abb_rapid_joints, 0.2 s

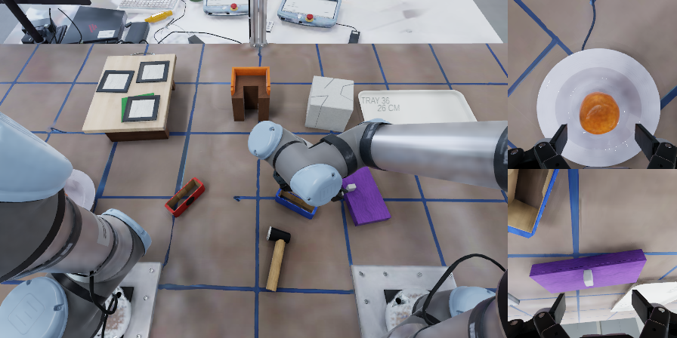R joints 120 -80 127 -120 -132 -58, 341 -224 83, 12 -69 -71, 99 11 5, 82. L joints -32 -75 -139 -56 90 13, 279 573 104, 0 0 -100, 71 -70 0, 82. Camera 4 -2 725, 49 2 -87, 2 -100 -1
T_ROB_R: MoveAbsJ [119.7,-79.7,127.3,-119.9,-131.6,-57.5], vmax, fine, tool0;
T_ROB_R: g_MoveTo 81.6;
T_ROB_L: MoveAbsJ [-31.7,-75.2,-139.1,-56.3,90.0,13.1], vmax, fine, tool0;
T_ROB_L: g_MoveTo 81.6;

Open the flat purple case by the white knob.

T_ROB_R: MoveAbsJ [121.8,-79.0,130.3,-122.0,-134.7,-61.9], vmax, fine, tool0;
